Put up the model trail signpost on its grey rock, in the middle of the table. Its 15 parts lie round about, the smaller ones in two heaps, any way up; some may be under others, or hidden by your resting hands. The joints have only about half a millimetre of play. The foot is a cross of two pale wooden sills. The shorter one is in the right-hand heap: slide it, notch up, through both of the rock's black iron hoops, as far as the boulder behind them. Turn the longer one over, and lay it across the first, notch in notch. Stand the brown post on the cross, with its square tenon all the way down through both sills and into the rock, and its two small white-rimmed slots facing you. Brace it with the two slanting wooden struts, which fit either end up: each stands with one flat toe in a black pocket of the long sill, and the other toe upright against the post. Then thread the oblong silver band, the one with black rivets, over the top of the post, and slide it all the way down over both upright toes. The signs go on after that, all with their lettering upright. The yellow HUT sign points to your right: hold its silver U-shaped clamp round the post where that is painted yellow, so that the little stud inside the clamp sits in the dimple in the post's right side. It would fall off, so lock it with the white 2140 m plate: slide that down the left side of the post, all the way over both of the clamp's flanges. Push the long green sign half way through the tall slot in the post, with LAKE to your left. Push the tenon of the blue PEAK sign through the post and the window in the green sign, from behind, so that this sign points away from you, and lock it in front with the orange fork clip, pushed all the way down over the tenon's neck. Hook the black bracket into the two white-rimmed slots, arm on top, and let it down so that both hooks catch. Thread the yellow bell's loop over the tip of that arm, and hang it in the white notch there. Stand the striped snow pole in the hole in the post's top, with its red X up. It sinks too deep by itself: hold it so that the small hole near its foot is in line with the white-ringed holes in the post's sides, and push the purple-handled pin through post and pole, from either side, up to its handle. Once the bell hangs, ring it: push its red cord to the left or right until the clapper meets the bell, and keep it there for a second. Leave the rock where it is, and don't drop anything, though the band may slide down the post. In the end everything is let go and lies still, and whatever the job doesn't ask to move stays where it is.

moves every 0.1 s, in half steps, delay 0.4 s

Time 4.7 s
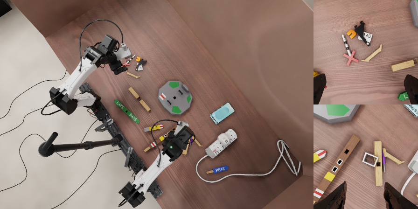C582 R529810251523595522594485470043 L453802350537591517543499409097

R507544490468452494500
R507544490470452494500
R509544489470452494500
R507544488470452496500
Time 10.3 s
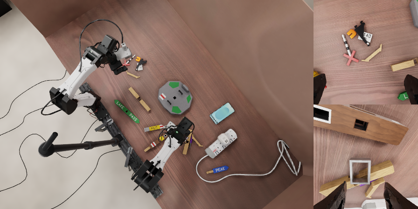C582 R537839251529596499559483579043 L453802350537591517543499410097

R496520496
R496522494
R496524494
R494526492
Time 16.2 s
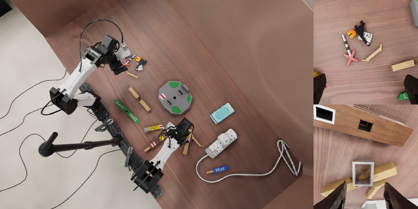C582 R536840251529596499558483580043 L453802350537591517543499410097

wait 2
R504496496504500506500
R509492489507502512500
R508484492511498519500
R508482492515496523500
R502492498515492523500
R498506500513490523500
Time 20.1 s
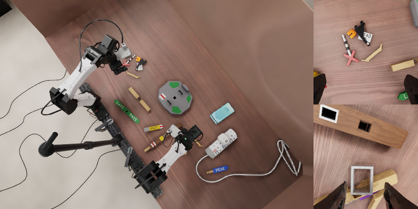C582 R537842251509598515558482580043 L453802350537591517543499410097

R500506500
R498506500
R498506500
R498506500
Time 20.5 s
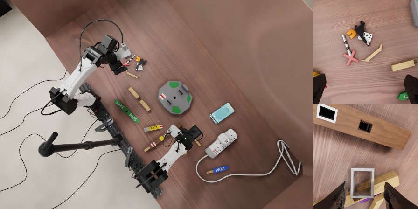C582 R537843251509598515558482580043 L453802350537591517543499410097

R500508500
R500510502
R500514502
R498514500
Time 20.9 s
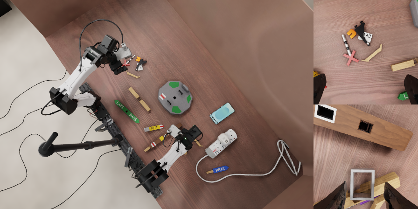C582 R537844251509598515558482580043 L453802350537591517543499410097

R498514500
R498512500
R498512500
R498514500
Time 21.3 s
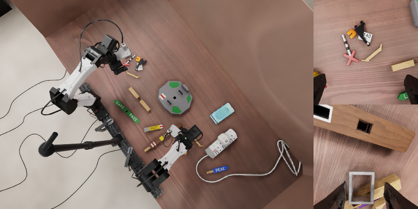C582 R538846251510598515557482580043 L453802350537591517543499410097

R498514502
R498510502
R498504500
hold
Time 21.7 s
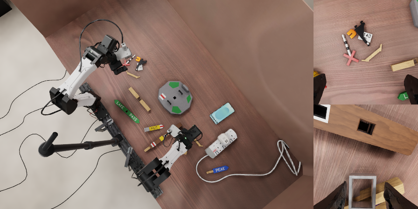C582 R538848251509598515557482580043 L453802350537591517543499410097

hold
R498500500502500502479
R498500502502500502479
R500500502500500500490
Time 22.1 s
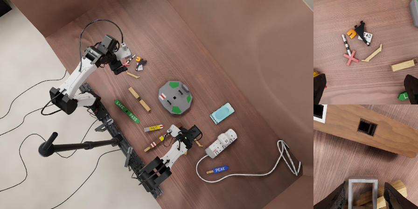C582 R538849251509598515558482580043 L453802350537591517543499410097

R500500500500500500491
R502500500500500500491
hold
hold
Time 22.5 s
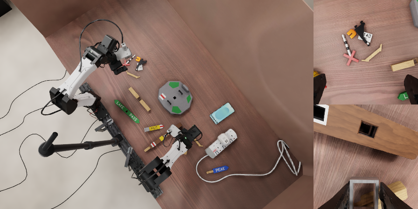C582 R537849251509598515558482580032 L453802350537591517543499410097

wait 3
R513472511506500494490
R525444521511500487490
R521432519509500489490
R519422515510500491490
R519424509508506494490
R520430507508510496490
R523450513506516500490
R521470517504522506490
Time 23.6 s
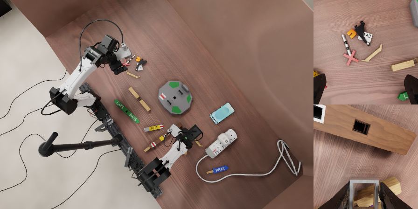C582 R538846252509598516558481580032 L453802350537591517543499410097

R523474523506528508490
R525476523509532510490
R532470526511538509490
R536464532513542509490
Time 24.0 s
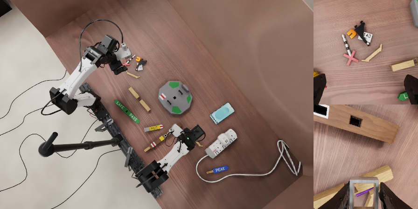C582 R540840252508598516561482578032 L453802350537591517543499410097

R538470536515548509490
R540474536517550509490
R542478534519554509490
R544478536519554509490
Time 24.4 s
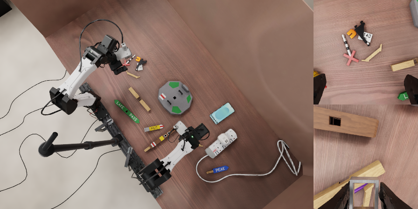C582 R544838254505598517572484568032 L453802350537591517543499410097

R544480536519556511490
R548478539521556509490
R550478537521556511490
R550478537521554511490
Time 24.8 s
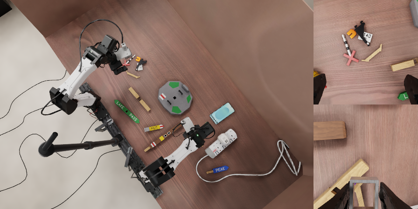C582 R549836258505598521586485549032 L453802350537591517543499410097

R552484537521554511490
R554490539521554513490
R554508539519552515490
R552520539517550515490
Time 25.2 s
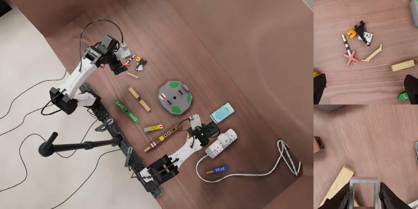C582 R556835262506596527596487524032 L453802350537591517543499410097

R536516528513536513490
R521518521509528512490
R517514517508520506490
R517516517508516504490
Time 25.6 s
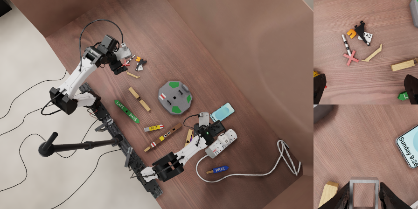C582 R564838267508594532600492499032 L453802350537591517543499410097

R511518511504514506490
R506520508502512508490
R504512508502510506490
R511504509504508502490
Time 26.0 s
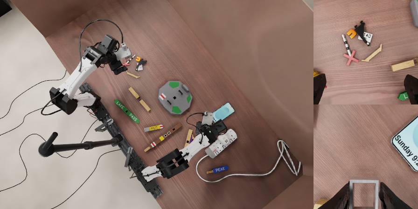C582 R567844269507594534599497487032 L453802350537591517543499410097

R515500513506506498490
R515504513506506498490
R513508511506506500490
R509510510504506502490
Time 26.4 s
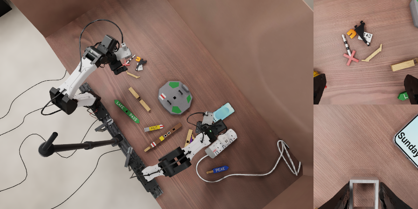C582 R567848269505594533598501483032 L453802350537591517543499410097

R506506508504506502490
R504502506502506502490
R502496506502506502490
R502496506
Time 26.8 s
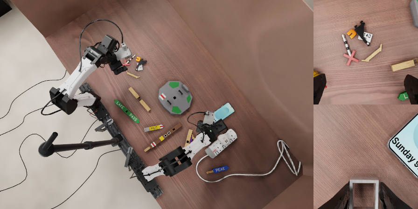C582 R569849271507593535598499482032 L453802350537591517543499410097

R502496506
R502496506
R502496506
R502496506
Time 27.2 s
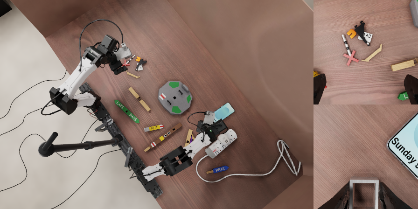C582 R569850271507593535598499481032 L453802350537591517543499410097

R502496504
R504494504
R504494504
R502496504
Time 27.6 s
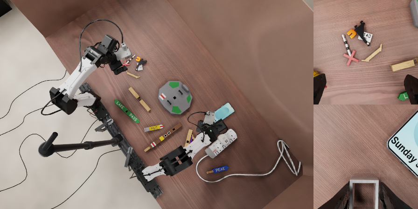C582 R569850271507593535598500479032 L453802350537591517543499410097

hold
hold
hold
R500500500500498500530
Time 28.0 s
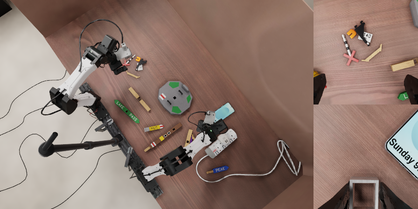C582 R570850271508593536598500478032 L453802350537591517543499410097

R500500500500498500530
R500500500500498500518
hold
hold
hold
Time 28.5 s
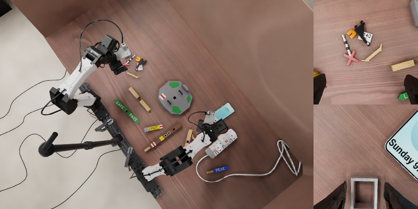C582 R570849271508593536598500478051 L453802350537591517543499410097

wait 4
R512466507506500492500
R523434513509500487500
R518430507507500490500
R510430499506500492500
R501426488504500494500
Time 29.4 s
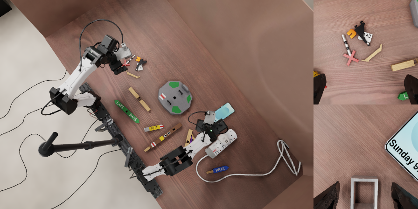C582 R570849271507593536598500479060 L453802350537591517543499410097

R501418484504502492500
R489422475496502494500
R472432464488502499500
R459454452480502501500
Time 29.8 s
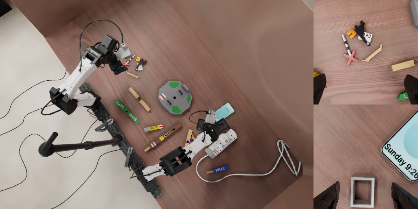C582 R570845272507593536598501479060 L453802350537591517543499410097

R455472444474502501500
R453484441472502504500
R448492429468504504490
R446494423464504502490
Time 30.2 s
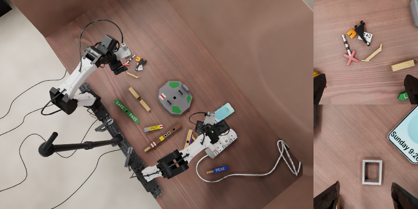C582 R565839267502595531598505479060 L453802350537591517543499410097

R448492423464504498494
R450488421464502496500
R449488417462502496500
R453488418462502496500
